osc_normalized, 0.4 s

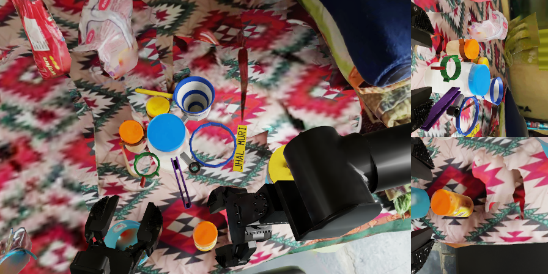R 235 -29 109, 4 40 -92, -100 9 0, 68. L 320 111 154, 84 -38 -38, -42 -91 -1, 59. Camera 158 6 865, 34 -8 -94, -23 -97 0

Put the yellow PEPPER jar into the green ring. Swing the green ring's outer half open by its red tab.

[0.000, 0.000, 0.000, 0.000, 0.000, 0.000, -0.65, -0.001, -0.005, -0.005, 0.005, 0.002, -0.010, -0.35]
